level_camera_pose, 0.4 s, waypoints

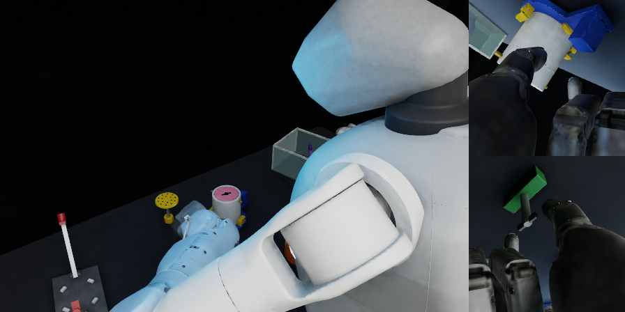R 482 735 984, 0 100 1, 75 0 -66, 41, tips -56 -68 199, -53 -117 200, -27 -76 98, -7 -80 92, 11 -87 83. L -60 724 813, 29 76 57, -89 0 46, 36, tips -50 74 198, -48 118 198, -22 76 100, -3 78 94, 16 85 83. Camera 797, 0 55 84, 100 0 0
R621684496500600501575500434041t500500500i500500500m500500500r500500500l500500500 L485681453529576557411500546036t500500500i500500500m500500500r500500500l500500500

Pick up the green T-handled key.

R620685496500600500576500434005t505489496i506513496 L485681453529576557411500546038
